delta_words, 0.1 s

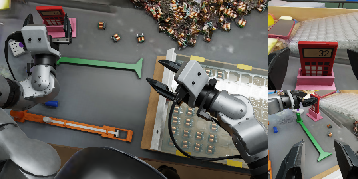R 48 566 171, -80 28 53, 56 0 83, 41. L -205 613 320, -4 8 100, 100 -1 4, 79. Camera 724, 0 97 23, 100 0 0

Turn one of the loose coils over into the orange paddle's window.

R right 11 up 3 near 10 tipnear 1 tipright 1 close 1 L right 4 up 5 near 9 tipnear 1 cw 1 close 37
